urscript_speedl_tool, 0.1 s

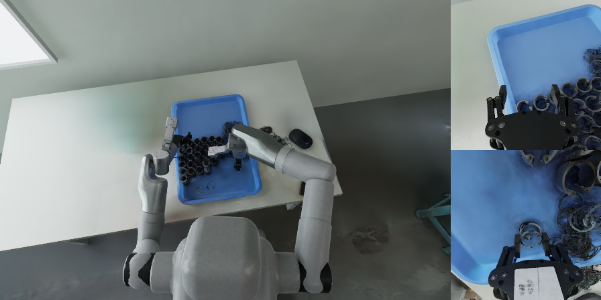R 53 1163 427, 1 100 0, 8 0 100, 34. L -213 1080 545, 14 59 80, 99 -1 -17, 70. Camera 1199, -1 92 39, 100 1 0

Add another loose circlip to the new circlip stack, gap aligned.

speedl(in_tool([0.010, -0.005, 0.005, 0.01, 0.06, -0.08]), a=5) # right
rq_move(154) # right
speedl(in_tool([0.000, 0.000, 0.000, 0.00, 0.00, 0.00]), a=5) # left
rq_move(0) # left
